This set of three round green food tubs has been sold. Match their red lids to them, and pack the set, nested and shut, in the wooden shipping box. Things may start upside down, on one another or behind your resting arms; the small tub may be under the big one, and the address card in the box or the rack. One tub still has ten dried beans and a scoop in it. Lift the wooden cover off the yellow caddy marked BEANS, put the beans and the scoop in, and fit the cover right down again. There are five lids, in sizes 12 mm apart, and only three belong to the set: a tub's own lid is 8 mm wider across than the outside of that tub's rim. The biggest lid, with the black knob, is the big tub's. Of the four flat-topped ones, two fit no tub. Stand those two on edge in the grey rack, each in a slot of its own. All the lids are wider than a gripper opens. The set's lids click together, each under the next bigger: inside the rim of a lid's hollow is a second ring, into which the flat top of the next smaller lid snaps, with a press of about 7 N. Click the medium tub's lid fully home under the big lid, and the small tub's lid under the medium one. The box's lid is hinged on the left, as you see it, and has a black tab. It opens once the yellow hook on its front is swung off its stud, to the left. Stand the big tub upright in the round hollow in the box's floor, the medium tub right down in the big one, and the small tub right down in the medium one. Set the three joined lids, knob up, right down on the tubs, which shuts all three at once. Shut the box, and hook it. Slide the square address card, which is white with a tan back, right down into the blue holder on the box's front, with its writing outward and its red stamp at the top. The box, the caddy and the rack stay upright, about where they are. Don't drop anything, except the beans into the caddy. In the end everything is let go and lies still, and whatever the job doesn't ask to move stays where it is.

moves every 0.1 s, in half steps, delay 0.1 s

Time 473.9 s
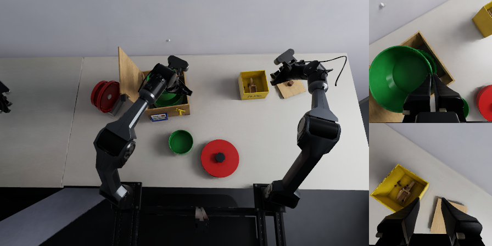C572 R593731381474583549584494554043 L482711360513593536588506453004

R567526487496520501500
R567528484496520501500
R564528481496520501500
R566528480496520501500
R562526481496518501500
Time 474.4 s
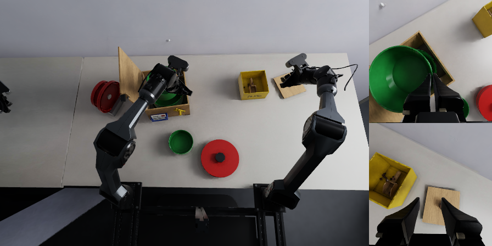C572 R607736378479585549590497543043 L482711360513593536588506453004

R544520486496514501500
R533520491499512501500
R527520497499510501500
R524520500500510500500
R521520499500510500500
